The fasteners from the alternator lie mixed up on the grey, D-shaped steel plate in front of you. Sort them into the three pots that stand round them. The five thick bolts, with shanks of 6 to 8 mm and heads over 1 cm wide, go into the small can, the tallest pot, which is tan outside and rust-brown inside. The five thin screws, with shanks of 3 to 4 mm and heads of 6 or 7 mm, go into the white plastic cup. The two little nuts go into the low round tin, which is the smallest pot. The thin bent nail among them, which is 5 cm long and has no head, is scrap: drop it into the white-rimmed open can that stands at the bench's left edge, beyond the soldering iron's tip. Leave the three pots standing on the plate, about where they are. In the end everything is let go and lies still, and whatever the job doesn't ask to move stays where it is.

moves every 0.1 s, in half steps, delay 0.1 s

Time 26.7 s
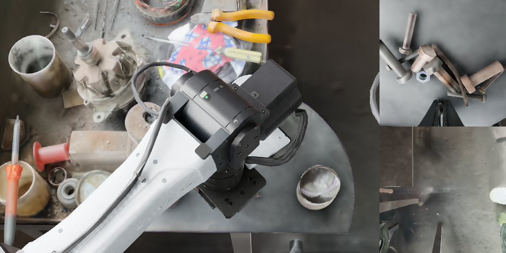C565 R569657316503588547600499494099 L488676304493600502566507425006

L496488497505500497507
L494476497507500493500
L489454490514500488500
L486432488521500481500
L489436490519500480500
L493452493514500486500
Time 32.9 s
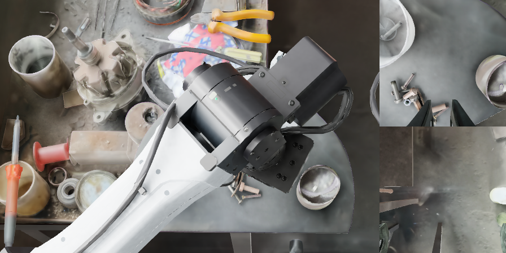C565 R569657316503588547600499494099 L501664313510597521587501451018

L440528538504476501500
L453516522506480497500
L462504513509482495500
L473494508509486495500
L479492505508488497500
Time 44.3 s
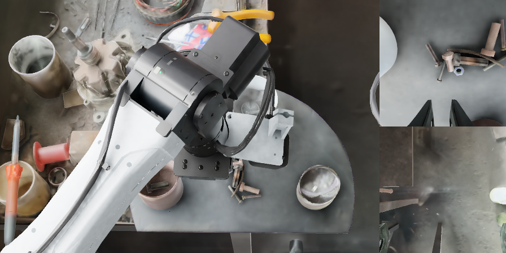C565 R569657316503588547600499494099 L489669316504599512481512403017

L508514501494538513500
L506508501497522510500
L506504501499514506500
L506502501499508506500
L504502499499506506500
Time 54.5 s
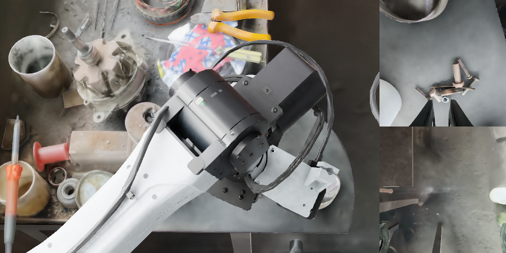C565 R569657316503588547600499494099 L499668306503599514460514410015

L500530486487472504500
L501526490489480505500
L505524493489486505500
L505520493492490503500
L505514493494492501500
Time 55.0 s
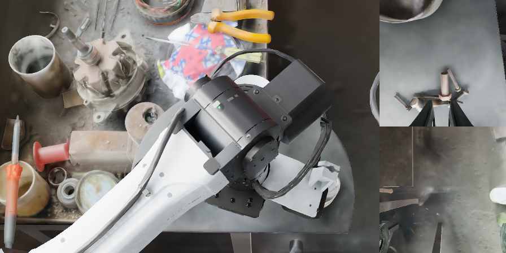C565 R569657316503588547600499494099 L499671305500599511468511406015

L505510493494494501500
L507508495494496499500
L507508495494496499500
L507508495494496499500
L505506495
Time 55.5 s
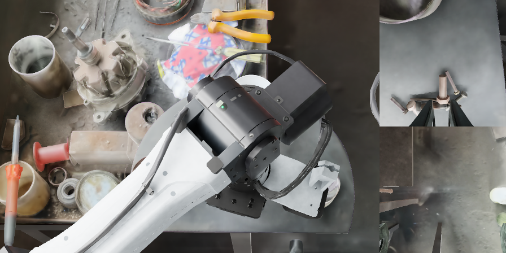C565 R569657316503588547600499494099 L499671305500599510469510405015

L503504496
hold
hold
hold
hold
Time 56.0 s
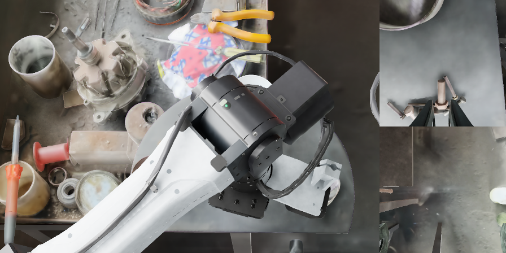C565 R569657316503588547600499494099 L500672304500600509471508405015

L502506500499500504500
L502510502
L503514505497500504500
L501514506497500506500
L501514506
L501512506497500504500
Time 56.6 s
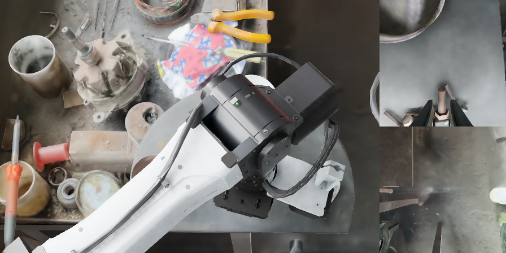C565 R569657316503588547600499494099 L501675305497600506470505405015

L499504504
L497502504
L497502504
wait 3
L498500502500500500495
L500500502500500500495
L500502502500500502495
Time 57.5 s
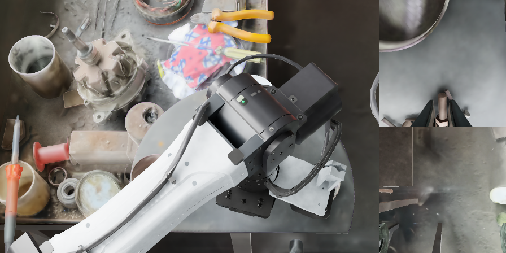C565 R569657316503588547600499494099 L501676305497600506470504405011

L500500500500500502495
L500500502500500500495
L500500502502500500495
L500500500500500500495
hold
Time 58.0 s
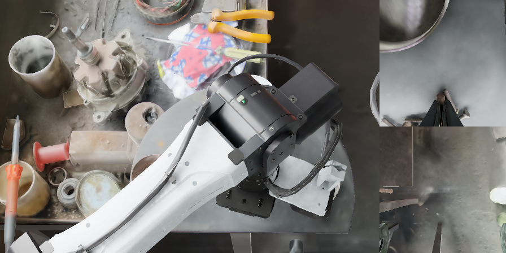C565 R569657316503588547600499494099 L501676305497600506470504405005

L500500502500500500507
L498488500504500499500
L494476497507500495500
L489456492512500487500
L483436490517500480500
L481438489517500482500
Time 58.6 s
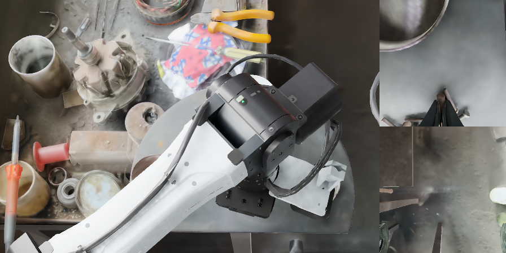C565 R569657316503588547600499494099 L500674304499600507470506405005

L485450490514500486500
L491470495509500491500
L492480497507500495500
L492480497505500495500
L492480497507500495500
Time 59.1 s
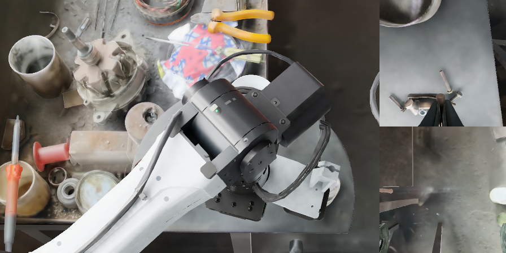C565 R569657316503588547600499494099 L499670303503599511471511405006

L494482497505500495500
L494486497
L498494500
hold
hold
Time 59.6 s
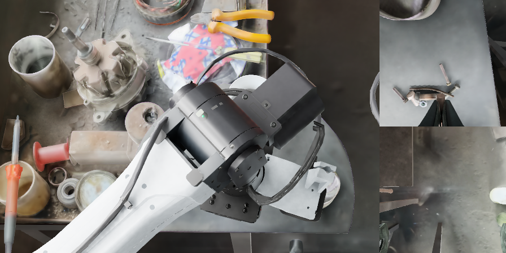C565 R569657316503588547600499494099 L498667303506599513471514405006

hold
L486484498505500497500
L470468496509500493500
L440436494520500485500
L418414493529500480500
L404404493537500479500
L400408494539500483500
L404456507525500497500
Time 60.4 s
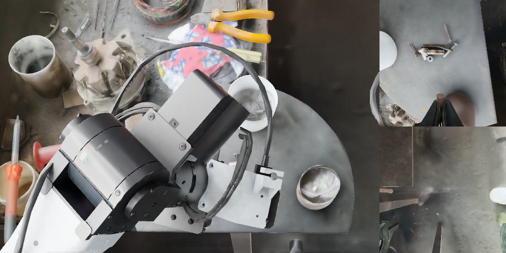C565 R569657316503588547600499494099 L483649300521592533477537410006

L413498518513502512500
L443522518502504516500
L473544521489506519500
L491552519481506518500
L499558520479504517500
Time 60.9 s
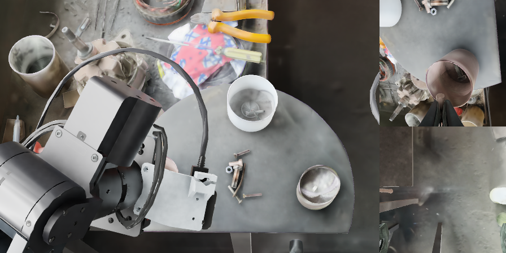C565 R569657316503588547600499494099 L470651302514592536476539411006

L503552519480504513500
L502546514482502512500
L502538514485502508500
L504538513485500508500
L506534513485500506500
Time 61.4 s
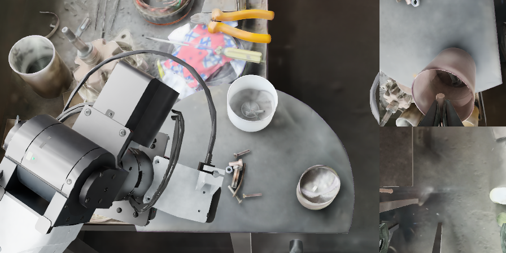C565 R569657316503588547600499494099 L470659305507596527472527408006

L506532513485500504500
L505524509490500503500
L505524509490500503500
L507526509487500504500
L507530511487500504500
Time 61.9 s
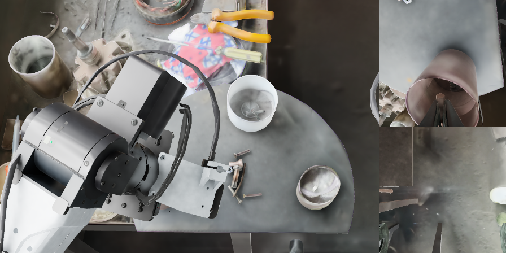C565 R569657316503588547600499494099 L470661306505597523472524407006

L505526509487500504500
L503520506492500503514
L505514507494500501505
L503514505494500501500
L503514505494500501500
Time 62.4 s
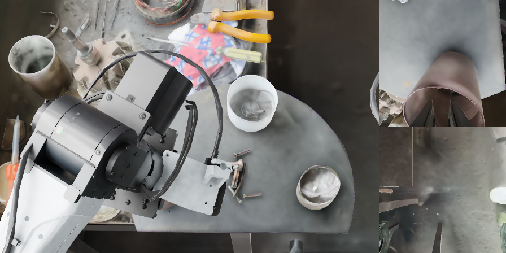C565 R569657316503588547600499494099 L470663306503598521471521407011

L503514505494500501500
L503512505494500499500
L503508505
L504502503
hold
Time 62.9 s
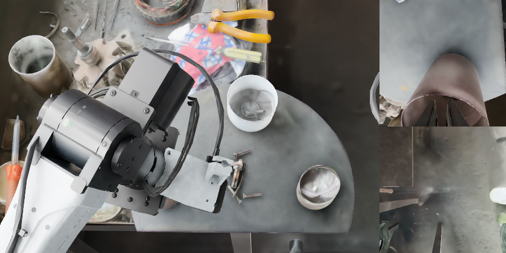C565 R569657316503588547600499494099 L471664307503598518471518406011

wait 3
L500488498505496497500
L501478496509494493500
L499450492518486484500
L500422486529480478500
L528404476533478468500
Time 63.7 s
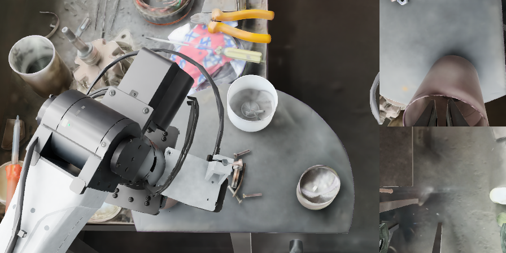C565 R569657316503588547600499494099 L471661306506597522476523406011

L555404469529476466500
L584470475503472478507
L599532483479468493507
L598572495467464508500
L591580498468464512500
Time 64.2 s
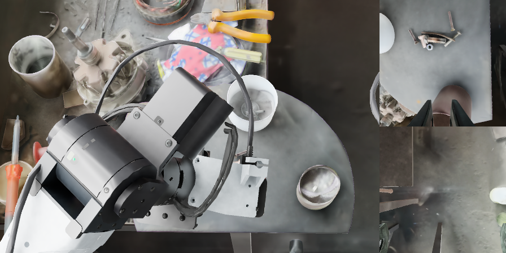C565 R569657316503588547600499494099 L488660302512597522487523404017

L567560497479464509500
L553542495485464506500
L539526497492470503500
L531520496494474501500
L521512497496482499500
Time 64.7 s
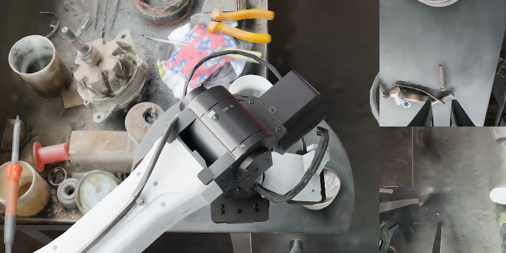C565 R569657316503588547600499494099 L498673302499600508504508400017

L517506496498488500500
L512498498500492498500
L510494497
L510492497
L508492497
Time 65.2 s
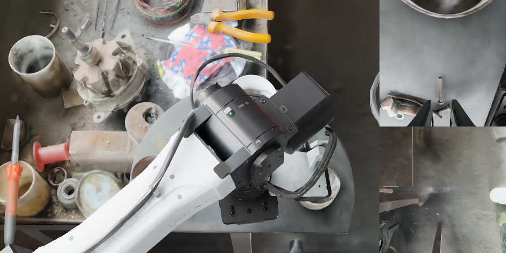C565 R569657316503588547600499494099 L498674302499600507508507401017

L508492497
L508492499
L506494501
hold
hold
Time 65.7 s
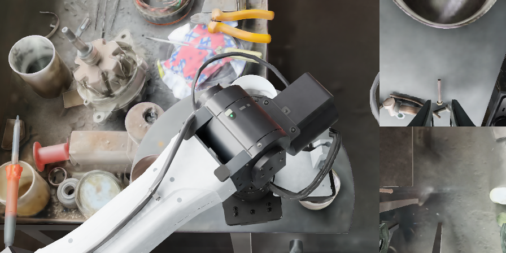C565 R569657316503588547600499494099 L499673302500600508509508401017

hold
L500506502499502504500
L501510506
L501514508499504506500
L499512506499504506500
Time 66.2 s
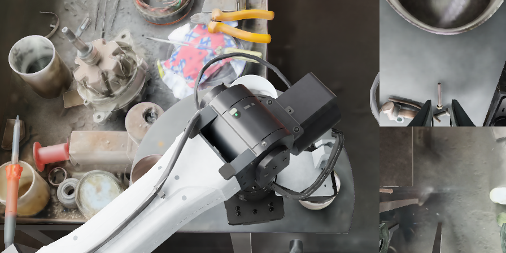C565 R569657316503588547600499494099 L500674302499600507509507401017

L501512506499502506500
L501514506499502506500
L499510504
L499510504499504504500
L499508504
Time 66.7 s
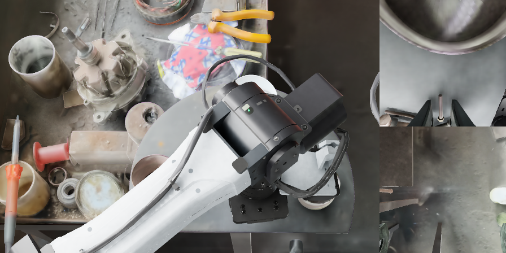C565 R569657316503588547600499494099 L501677303496600505509505401017

L499512504499502506500
L500500500500500500500
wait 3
L498500502500500500495
L498500502500500500495
L498500502500500500494
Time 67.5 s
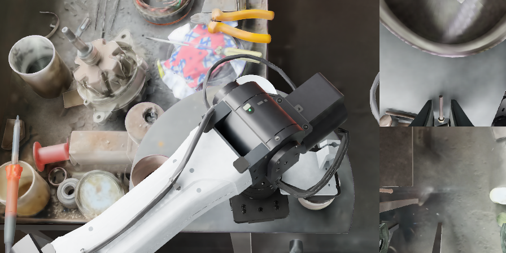C565 R569657316503588547600499494099 L501677303496600505509505401013

L498500502502500500495
L498500502502500500495
L498500500500500502495
L498500498500500502495
L498500498
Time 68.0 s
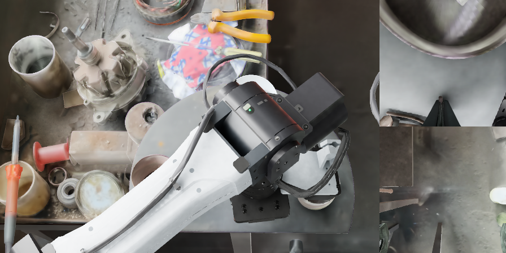C565 R569657316503588547600499494099 L501677303497600505509506401002

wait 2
L498500498500500500507
L496488497503500496500
L495476495505500493500
L491454493510500487500
L485434490515500480500
L487438490515500482500
L493454493510500485500
L496476497505500493500
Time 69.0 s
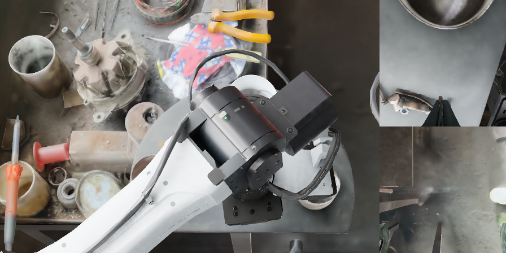C565 R569657316503588547600499494099 L500670302504599511509511401002

L496486497
L496486497
L496486497
L498486498
L498488498
L498490498
L498494498
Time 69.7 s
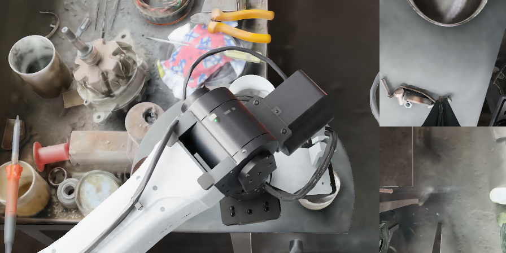C565 R569657316503588547600499494099 L499668302506599512510512401002

hold
hold
hold
L498484516505498495500
L498468532509494491500
L494440558517488482500
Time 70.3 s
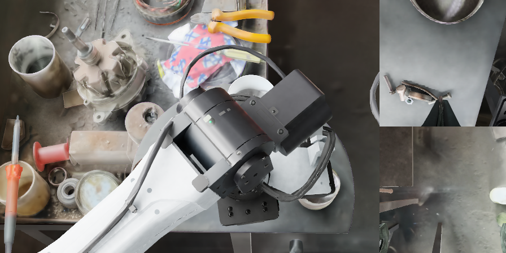C565 R569657316503588547600499494099 L500664304510598516512515402002

L491424583523482479500
L490422600525482477500
L493432608523484481500
L504486605509486495500
L515532599495486503500
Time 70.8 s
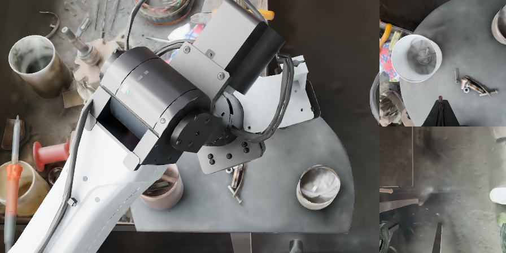C565 R569657316503588547600499494099 L497646320524590536529528409002

L517556579488490511500
L516574559482490512500
L513574538482488512500
L512572530483488510500
L509564525484488510500
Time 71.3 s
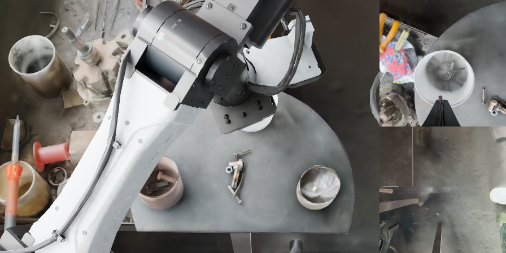C565 R569657316503588547600499494099 L500654330517594530533524409002

L509564523483488508500
L507562521485486508500
L505558519485486508500
L504554517487488508500
L504554517487490508500
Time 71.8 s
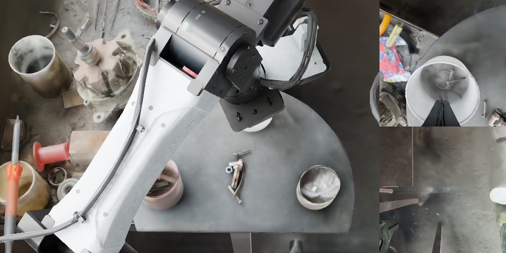C565 R569657316503588547600499494099 L502660332514596526538519409002

L504552515487490508500
L504554515487490508500
L504554515487490508500
L502546512487492506500
L503542510489494507514
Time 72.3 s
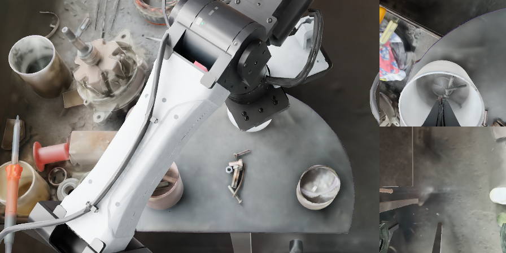C565 R569657316503588547600499494099 L502663332511597524541517411002

L501536510491494507507
L501534510493496505500
L500534512493496505500
L501534510493498505500
L501532510493498505500
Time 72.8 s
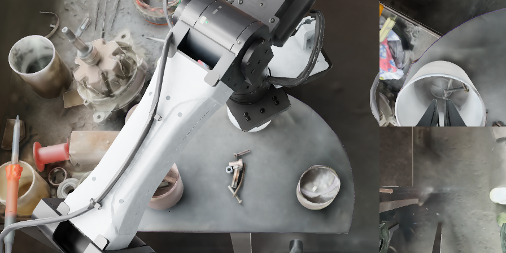C565 R569657316503588547600499494099 L503665333510597522542516411008

L501524508495498503500
L499512506
hold
hold
hold
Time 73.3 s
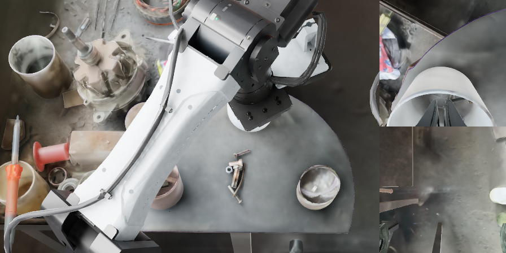C565 R569657316503588547600499494099 L503668334508598520543515411008

hold
L498488500501492496500
L498478498503482492500
L497452494508468483500
L497426490514458474500
L487402460515452468500
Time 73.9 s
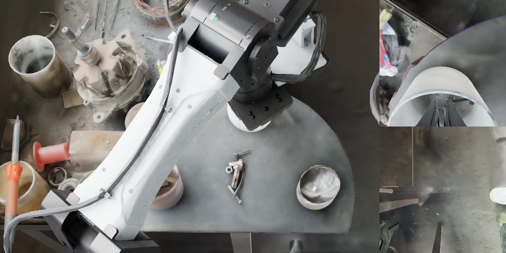C565 R569657316503588547600499494099 L502668334509598520554513417008

L479380431517448462500
L468412395506446469513
L463464370491446479513
L471524387477444493508
L477556414472442500500
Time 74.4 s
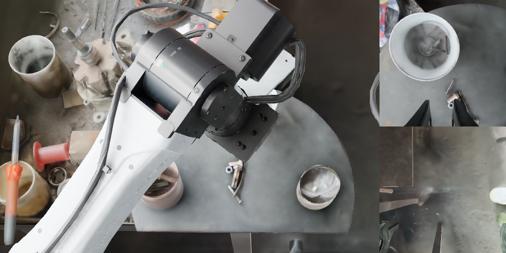C565 R569657316503588547600499494099 L495658315514596524579503439021

L486562444473442504500
L491554460477442503500
L497532475486448500500
L500524482490456501500
L506516489492470499500
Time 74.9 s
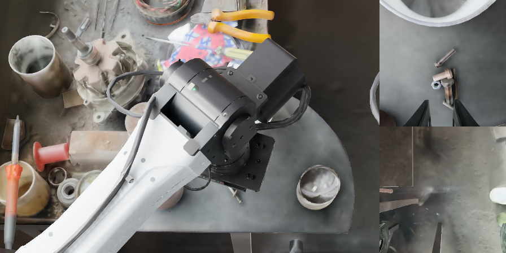C565 R569657316503588547600499494099 L492670309503599512595501470021

L508516489494482501500
L507512491494492501500
L507508491
L507504491
L507502491
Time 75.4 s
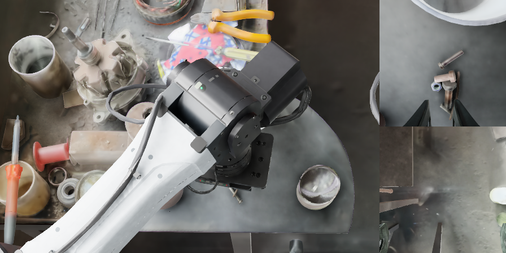C565 R569657316503588547600499494099 L492671308502600510598501479021

L507502491
L507502491
L505502493
L503500494
hold
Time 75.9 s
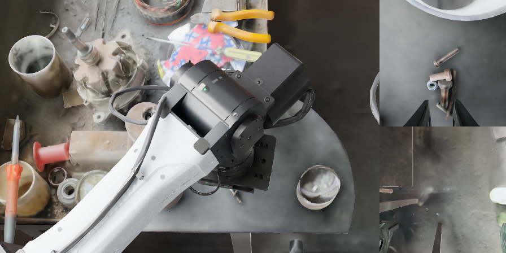C565 R569657316503588547600499494099 L493672308502600509598500478021

hold
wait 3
L501504506502502502500
L503508510501506504500
L500512512501508506500
L500512512501508506500
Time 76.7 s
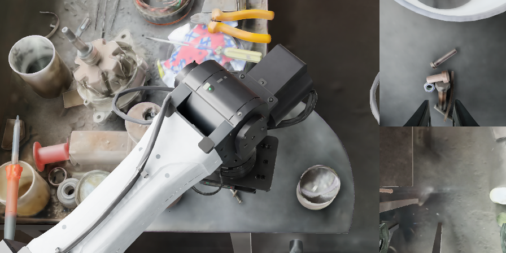C565 R569657316503588547600499494099 L494674308500600507597502477021

L500512512501506506500
L499510510501504504500
L499506510
L497502508
L497500508
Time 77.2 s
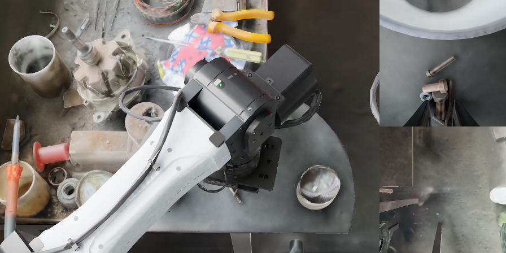C565 R569657316503588547600499494099 L494675308499600506597503476021

L497500508
L497500508
L497500508
L497500508
L497500506
L497500504
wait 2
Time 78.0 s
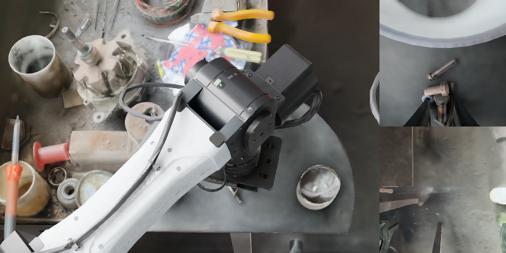C565 R569657316503588547600499494099 L494675309498600508597504474021

L500500500500500500495
L500500500500500500495
L500500500500500500494
L500500500500500500494
L500500500500500500494
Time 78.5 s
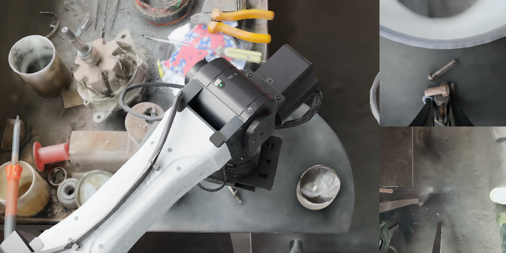C565 R569657316503588547600499494099 L494675309498600508597504474012

L500500500500500500495
L500500500500500500495
L500500500500500500495
L500500500500500500495
L500500500500500500495
